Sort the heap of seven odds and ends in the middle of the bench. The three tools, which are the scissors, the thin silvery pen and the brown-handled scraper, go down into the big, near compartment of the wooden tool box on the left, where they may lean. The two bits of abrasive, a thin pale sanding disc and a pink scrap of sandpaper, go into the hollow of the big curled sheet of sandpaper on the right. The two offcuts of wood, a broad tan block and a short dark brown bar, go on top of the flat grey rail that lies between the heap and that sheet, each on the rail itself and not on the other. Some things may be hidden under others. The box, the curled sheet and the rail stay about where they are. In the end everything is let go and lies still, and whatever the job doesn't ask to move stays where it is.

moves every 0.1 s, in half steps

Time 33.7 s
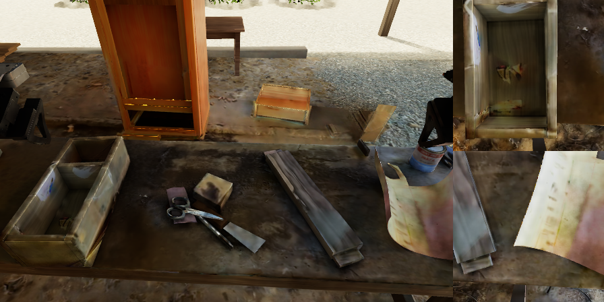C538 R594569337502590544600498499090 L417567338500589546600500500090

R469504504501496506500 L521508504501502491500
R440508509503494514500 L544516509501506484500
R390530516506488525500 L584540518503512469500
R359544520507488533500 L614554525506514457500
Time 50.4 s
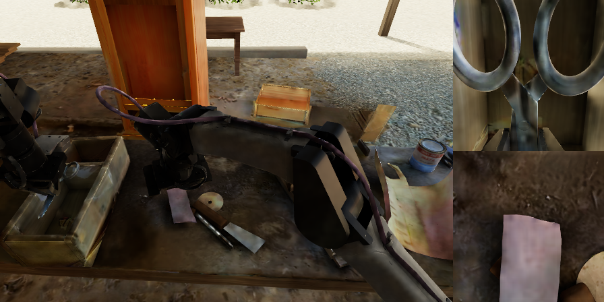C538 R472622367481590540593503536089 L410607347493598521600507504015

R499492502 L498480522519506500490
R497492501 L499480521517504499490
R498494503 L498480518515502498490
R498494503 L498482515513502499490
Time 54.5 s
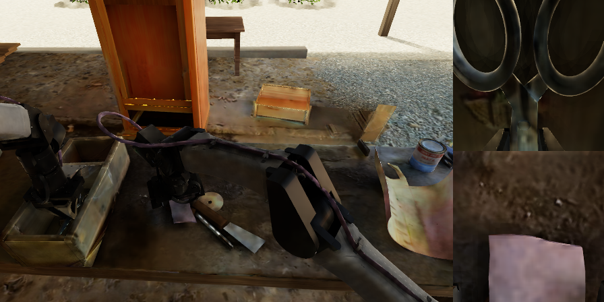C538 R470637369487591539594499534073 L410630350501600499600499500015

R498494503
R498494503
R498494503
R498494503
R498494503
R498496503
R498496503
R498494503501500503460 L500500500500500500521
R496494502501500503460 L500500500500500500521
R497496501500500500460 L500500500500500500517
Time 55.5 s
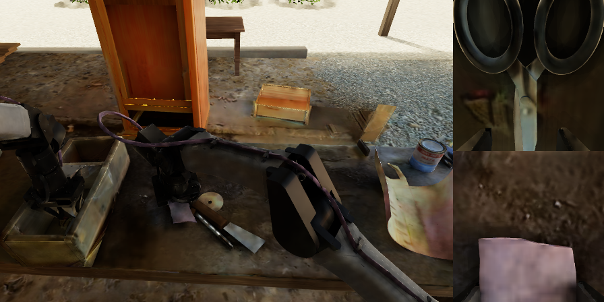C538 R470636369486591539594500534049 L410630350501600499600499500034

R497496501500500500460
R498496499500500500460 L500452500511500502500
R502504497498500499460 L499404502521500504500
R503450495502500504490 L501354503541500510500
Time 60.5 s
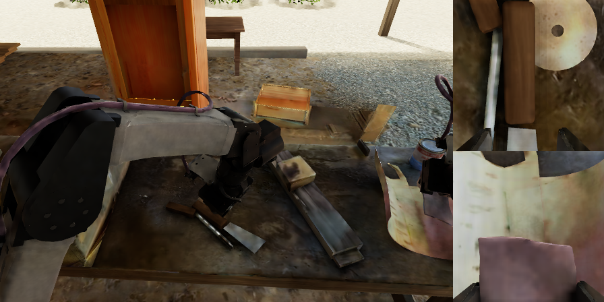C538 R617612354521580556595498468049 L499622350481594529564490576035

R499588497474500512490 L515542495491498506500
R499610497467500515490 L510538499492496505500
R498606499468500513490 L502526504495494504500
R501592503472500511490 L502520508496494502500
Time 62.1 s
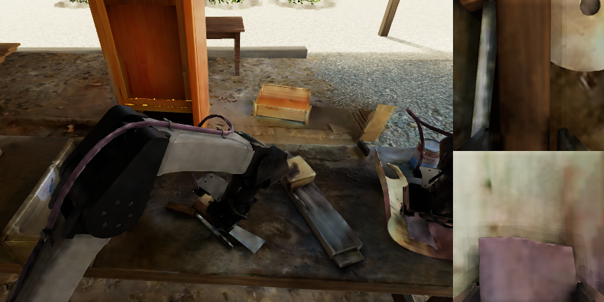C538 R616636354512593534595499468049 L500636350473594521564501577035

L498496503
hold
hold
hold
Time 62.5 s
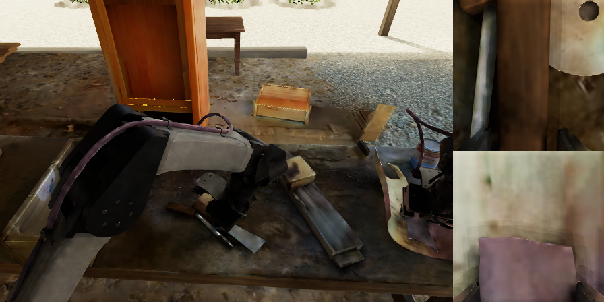C538 R616637354512593534595500468049 L499636350473594520563501578035

hold
hold
R500500500501500498514 L501500498502500501465
R500498500501500498510 L500500500502500501465
R502450501510502495508 L500500500502500501479
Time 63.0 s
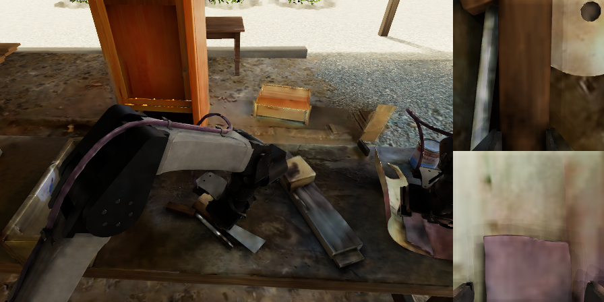C538 R616636354512594534595500468059 L499636350473594520563501578022

R502400501520502491500 L500500500500500500479
R503348502536502485500 L500500500500502500479
R505320503549502479500
R468346501543494480500 L502450501505502496490
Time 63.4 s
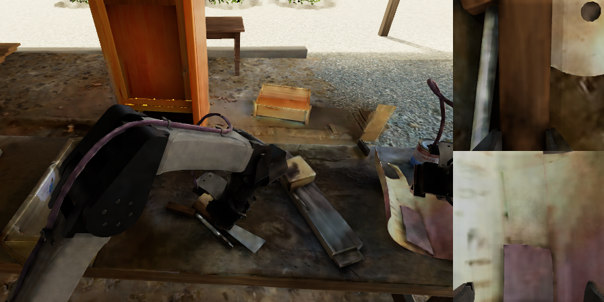C538 R617613355519583552595498468059 L499636350473594520563501578022

R432384499531484484500 L502400501511502490490
R380462495508470491500 L502358501516500482490
R354518490493462493500 L503322507524500473490
R345536487485460493500 L476310508522512476490
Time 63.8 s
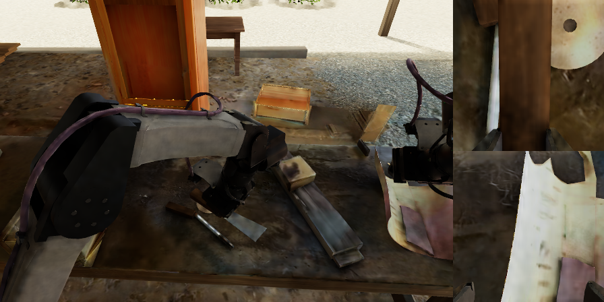C538 R596604357511578562599495489059 L499621350479594526563493578022

R348524489484460492500 L446322506515526488490
R354504495488462490500 L407346505504538500490
R355496500489462491500 L379366504499546509490
R355490505492462490500 L356400499494552513490
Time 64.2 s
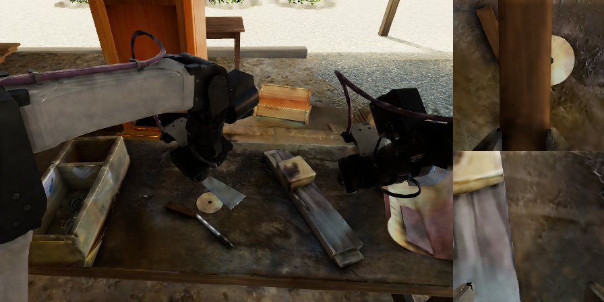C538 R572607356498582557598491516059 L488599352486594532570487570022

R355490505492462490500 L345428494494558513490
R355498505489462491500 L339460492494562513490
R355504505489462491500 L342478499497564512490
R355512505489460491500 L350488509501568510490
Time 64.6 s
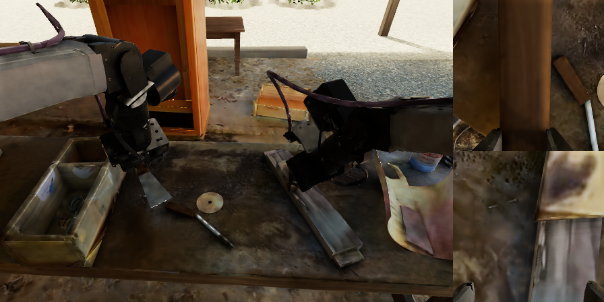C538 R542606358486586549589490544059 L455593350484595526585499552022

R354518502490458489500 L358488519506570506490
R351524503490456489500 L360498522507572504490
R348526500489452491500 L362506523508574505490
R348528500489450491500 L380510525511570505490
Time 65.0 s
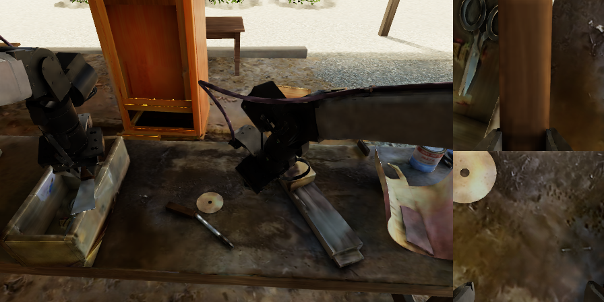C538 R515610360479589540575488566059 L428597349489597523595504531022

R348530496487450491500 L395510528513568506490
R350534494487448491500 L427500532518558505490
R350540490485446490500 L451496533518550505490
R372548485486450489500 L481490530519538503490
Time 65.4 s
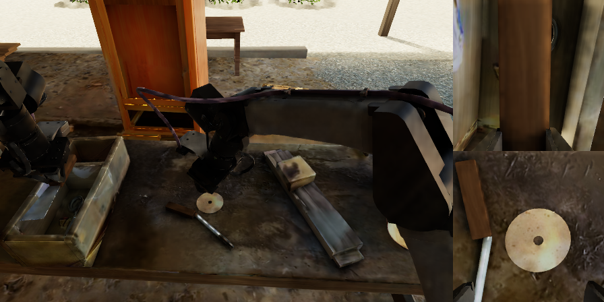C538 R488615363472591529554490583059 L413600350492597524599505511022

R390556482486454489500 L498488529518526502490
R430552477486464489500 L504488527517518499490
R455542478488472490500 L504486524515510498490
R483526478489482491500 L502488523515508498490
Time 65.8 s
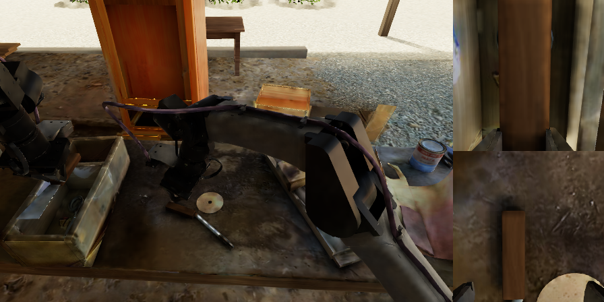C538 R474622362470593520539492592059 L414600351494596526600505504022

R497512482493490493500 L502486520514506500490
R504508483494494494500 L501488517513504499490
R502508485496496495500 L500486514510502499490
R498506489 L499486509507502500490
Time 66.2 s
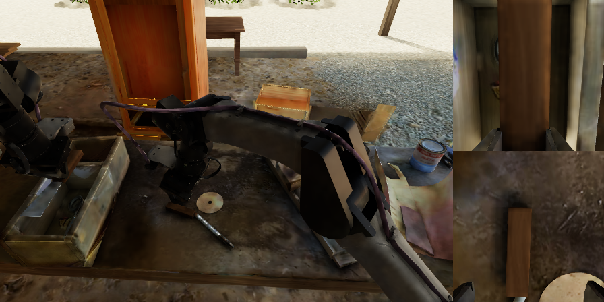C538 R475623361472594518536493593059 L414600353495595530600504502022

R498508489 L500488504
R496508491 L500490500
R497506493 L500494500
R500506496
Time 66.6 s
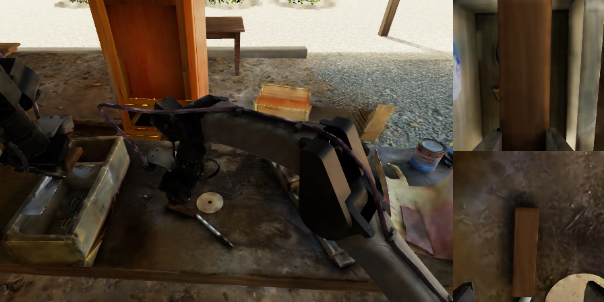C538 R474623360472595517535494593059 L414599353495595532600505501022

R501506498
hold
hold
hold
R496518502496508500485 L499528502491498499490
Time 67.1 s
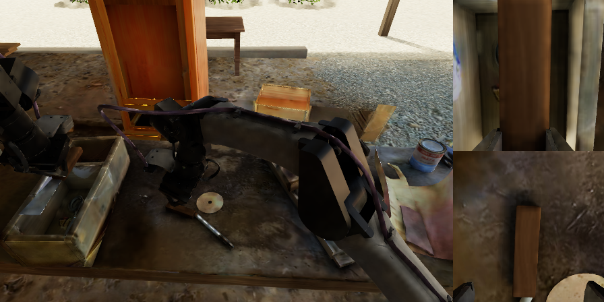C538 R474623360473595516535494594059 L414599353495595532600505501022

R492538502491516499485 L499558502481498497490
R491554504490514496492 L500596504468500494490
R492560502490512496500 L500624504459500493490
R493548500493508496500 L501622506459500493490
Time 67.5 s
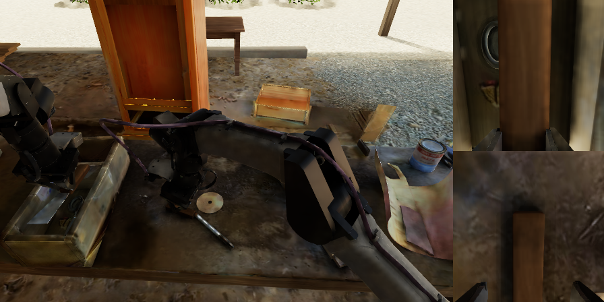C538 R473633360476596513539497592044 L414612353498599516600502501022

R493534503497506498500 L502606508465500495490
R491524504 L500574514476500497490
R492520505499504502500 L501552517485500498490
R492512505 L502530511489500498490
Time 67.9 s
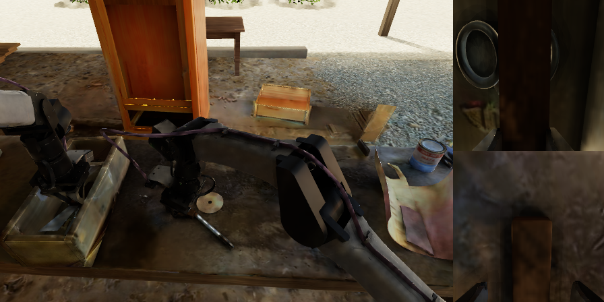C538 R473638360477597512539498592044 L413623356500600505600500501022

R492510505 L503518502493500500490
R494502506 L505514496493500500490
R494498506 L505514496493500500490
R493494507 L503514495493500500490
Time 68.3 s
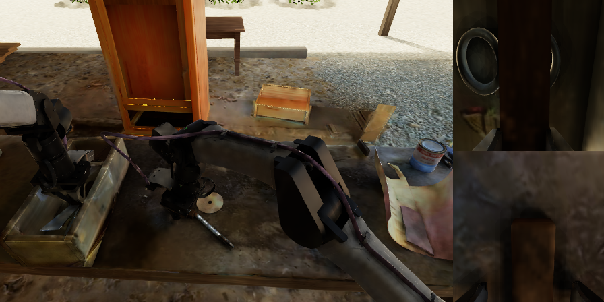C538 R473639360478597511539498592044 L413624356500600505600500501022

R494496506 L503514495493500500490
R495496504 L503512495493500500490
R495498504 L500508496
R498498503 L500504496
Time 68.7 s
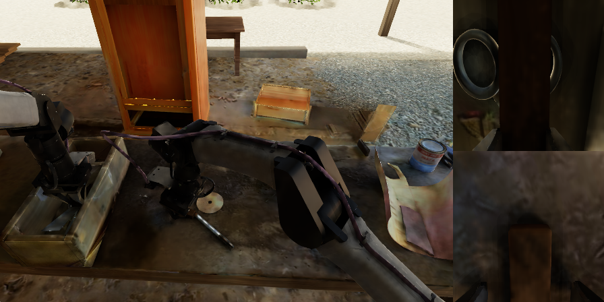C538 R472639361477596512540498591044 L413625357500600503600500501022

L500500496
L500500496
L500500496
L502502497
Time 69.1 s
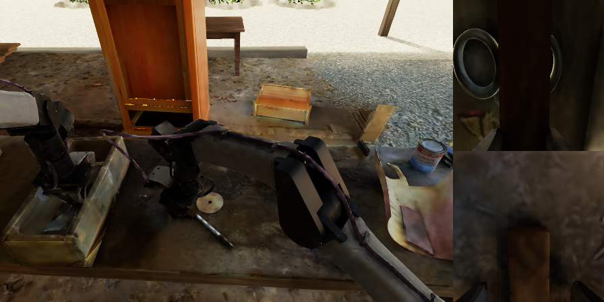C538 R472639361476596512541498591044 L413625356500600503600500501022

L502502497
hold
hold
hold
hold
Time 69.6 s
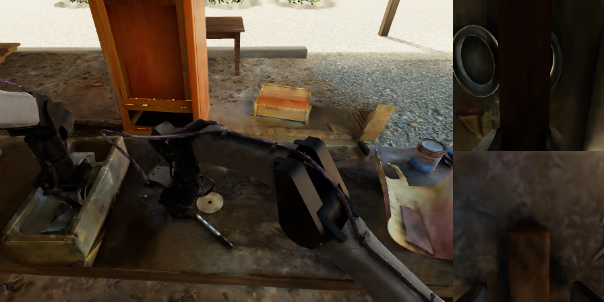C538 R472639361476596512541498591044 L413625356501600502600499501022

R501500498499500497460 L500500500500500500515
R501500498499500497460 L500500500500500500515
R504500498499500497479 L500500500500500500513
R505502496499500497484
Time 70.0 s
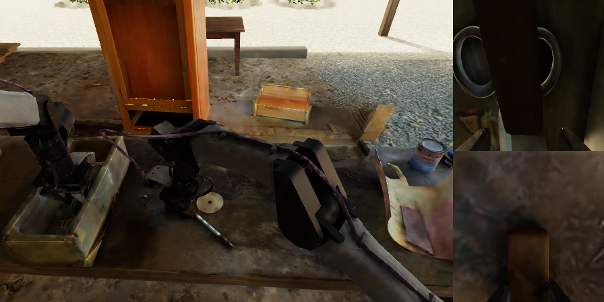C538 R472638361476596512541498591018 L413625356500600502600499501036

R505500496499500497484
R504500498499500497484
R504446498505500503490 L500452500511500502500
R504392498509500508490 L500402500521500504500
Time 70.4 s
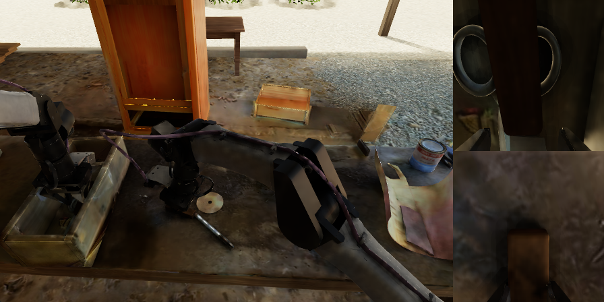C538 R472638361477597512541499591018 L413624356500600502600500501036

R503350499512500515490 L509356501539500506500
R497312505519500522490 L518322505556498509500
R529312507518510521490 L571374496540484504500
R567330507515522517490 L617446484516470494500
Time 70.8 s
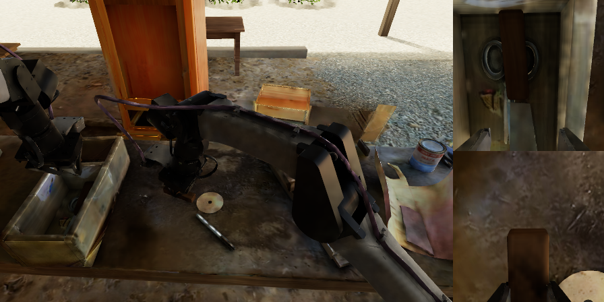C538 R475618359472595516542497591018 L420601357496596526600503503036

R617386503508536510490 L649502474492460486500
R642432515508546510490 L654518467485448483500
R656466526510552511490 L647520466485440483500
R649476533514554511490 L643518473487436483500
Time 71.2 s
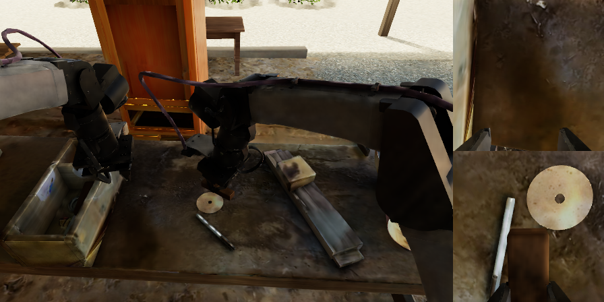C538 R500612355478596517560499580018 L448603352501598519598496518036

R641472533517552513490 L640532478489434484500
R636464532521550516490 L638546481489434484500
R640464530519550515490 L637560483489434484500
R645466529519552512490 L640564489493434481500
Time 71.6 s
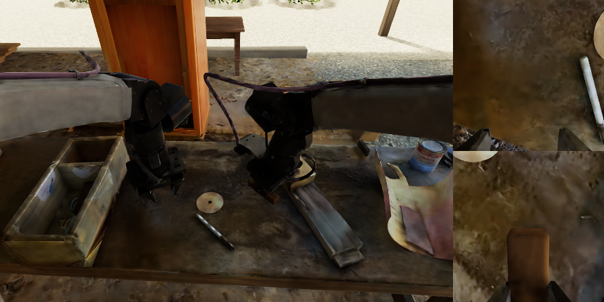C538 R525613355482596524578499562018 L472611347502599511590494543036

R646476527517552511490 L631560496496440481500
R648488521516550508490 L620556501498444480500
R632516520515544507490 L589542505499454483500
R613538520516538505490 L567532507500464486500
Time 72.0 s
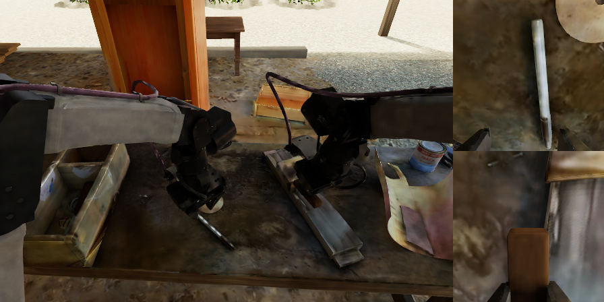C538 R547615355487595528591500542018 L489620344505600508579491561036

R579536522516528505490 L539514510502476489500
R553522524516522505490 L521504511503484492500
R526492533520514506490 L511500509502490494500
R510478533520508506490 L506500506502494497500
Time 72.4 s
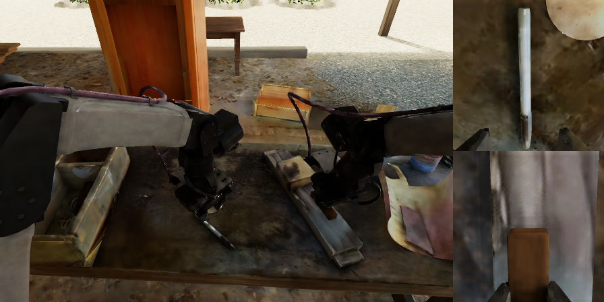C538 R558624354491595529595500530018 L493622345507599509572488568036

R504476527517504504490 L504500505
R503476521515504502490 L504502505
R505478518513504501490 L502502504
R505478518513504501490
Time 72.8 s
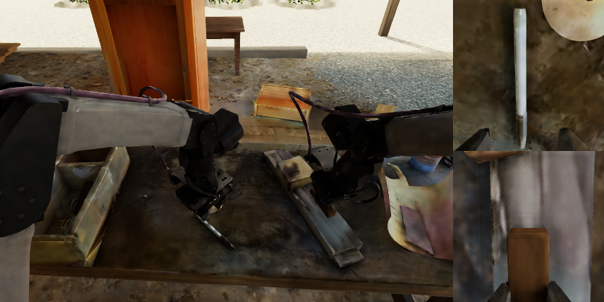C538 R558623356490594532596500530018 L493622346508599510571487569036

R505480515511504502490
R505488510507502500490
R504496505
hold
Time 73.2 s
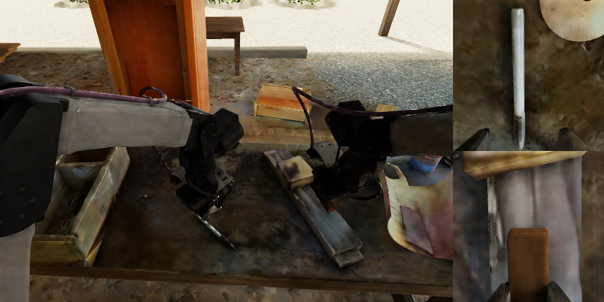C538 R558621357490593536596499528018 L494622346508599510571487569036

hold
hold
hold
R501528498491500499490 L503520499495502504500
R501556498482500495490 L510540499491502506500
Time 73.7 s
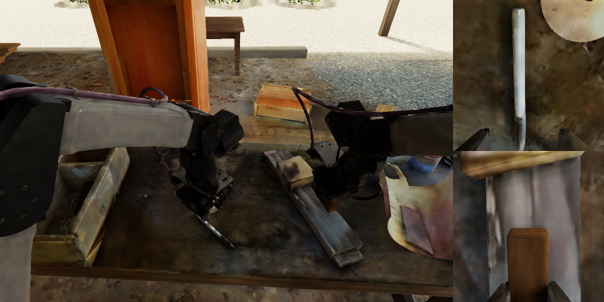C538 R558622357491593535596499528018 L494623346507599509571488569036

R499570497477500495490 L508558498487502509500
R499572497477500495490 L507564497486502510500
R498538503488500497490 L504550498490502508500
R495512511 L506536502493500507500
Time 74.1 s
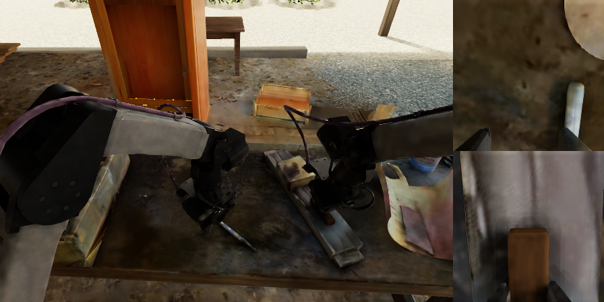C538 R559631355493597525596499528018 L494634346501600501572498570036

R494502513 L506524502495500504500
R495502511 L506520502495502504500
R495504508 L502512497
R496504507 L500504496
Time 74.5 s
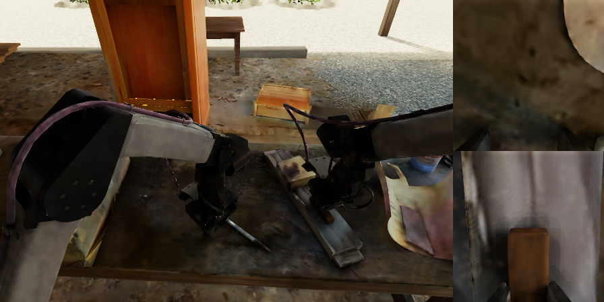C538 R559631356493596526596499528018 L494638346500600499572501570036

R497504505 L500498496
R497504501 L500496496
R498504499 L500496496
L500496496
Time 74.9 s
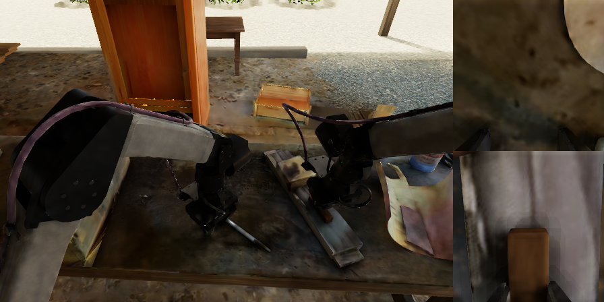C538 R559631357493596526596499528018 L495638346500600499572501570036

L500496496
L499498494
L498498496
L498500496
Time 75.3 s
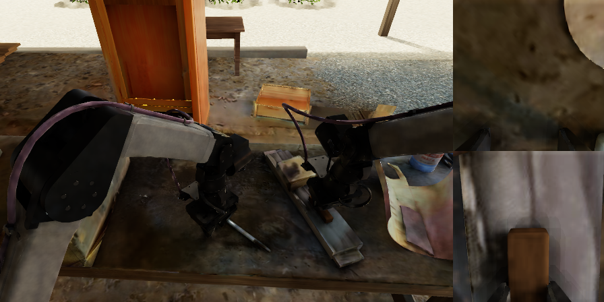C538 R559631357493597525596499528018 L495638346499600499572501569036

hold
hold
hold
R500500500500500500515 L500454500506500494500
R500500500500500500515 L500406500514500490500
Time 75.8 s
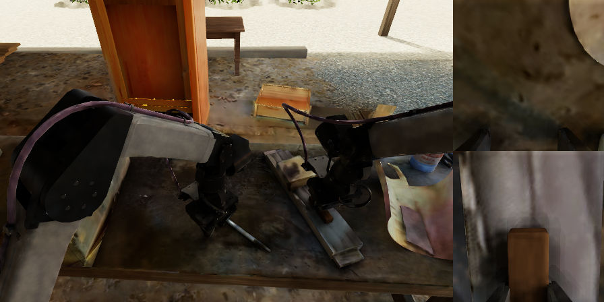C538 R559631357493597525596499528025 L494637346499600499572502569036

R500500500500500500513 L524392499518498483500
L550392496523496479500
L581428488515492484500
L601464483506488490500
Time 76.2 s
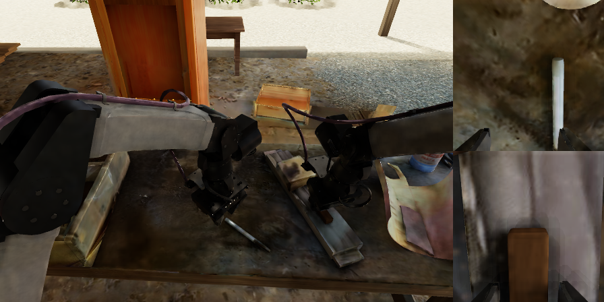C538 R559631357493597525596499528031 L503623344508599507572489568036

L589484488502486494500
L563504490496484500500
L521512492493484503500
L504506498496488502500
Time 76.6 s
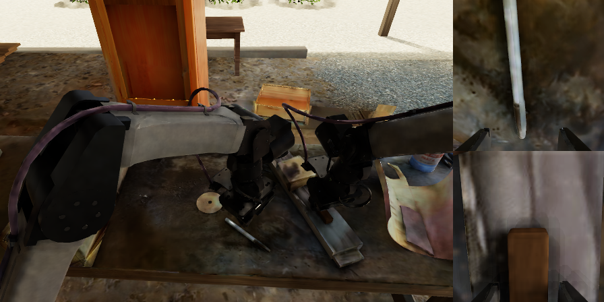C538 R559631357493597525596499528031 L515622342509599507570489570036

L494502501499490502500
L495500504500492500500
L496498507500494500500
L496498507
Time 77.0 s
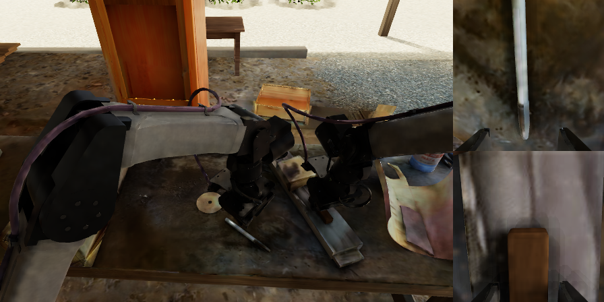C538 R559631357493597525596499528031 L514622341508599506569490572036

L498498506
L498500506
L498500506
L498500506
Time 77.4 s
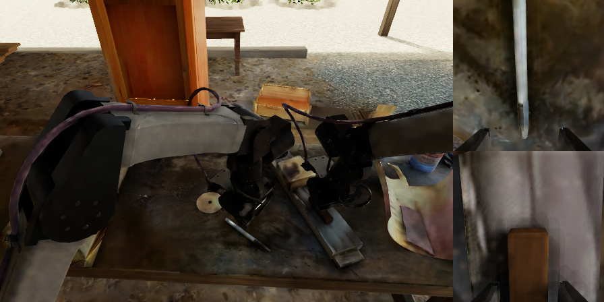C538 R559631357493597525596499528031 L514622341508599506568490572036

L498500506
L500500504
hold
hold
hold
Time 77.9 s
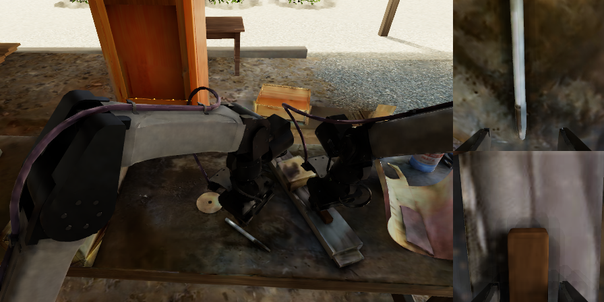C538 R559631357493597525596499528031 L514622342508599507568489573036

hold
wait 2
L502520501498500503500
L503540502495500508500
L502560501491500511500
